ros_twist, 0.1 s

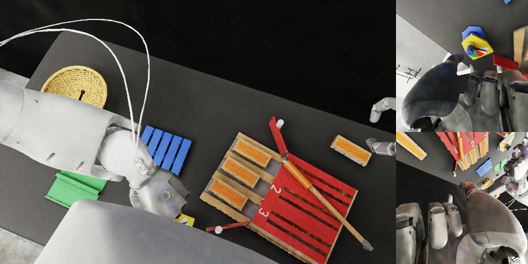R 517 -247 273, 1 35 -94, -100 0 -1, 36, tips -46 -74 196, -43 -119 194, -21 -78 98, -2 -81 93, 17 -87 81. L 239 86 106, -20 1 -98, -1 -100 0, 31, tips -46 79 195, -43 118 194, -19 78 100, 0 81 94, 19 84 83. Camera 197 -11 842, 34 12 -93, 34 -94 0

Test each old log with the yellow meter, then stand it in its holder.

right_twist: {linear: {x: 0.000, y: 0.000, z: 0.000}, angular: {x: 0.00, y: 0.00, z: 0.00}}
right_gripper: {position: 0.038}
right_thumb: {thumb_x: 0.000, thumb_y: 0.000, thumb_z: 0.000}
right_index: {index_x: 0.000, index_y: 0.000, index_z: 0.000}
right_middle: {middle_x: 0.000, middle_y: 0.000, middle_z: 0.000}
right_ring: {ring_x: 0.000, ring_y: 0.000, ring_z: 0.000}
right_little: {little_x: 0.000, little_y: 0.000, little_z: 0.000}
left_twist: {linear: {x: 0.003, y: 0.002, z: -0.043}, angular: {x: 0.00, y: 0.00, z: 0.00}}
left_gripper: {position: 0.034}
left_thumb: {thumb_x: 0.000, thumb_y: 0.000, thumb_z: 0.000}
left_index: {index_x: 0.000, index_y: 0.000, index_z: 0.000}
left_middle: {middle_x: 0.000, middle_y: 0.000, middle_z: 0.000}
left_ring: {ring_x: 0.000, ring_y: 0.000, ring_z: 0.000}
left_little: {little_x: 0.000, little_y: 0.000, little_z: 0.000}
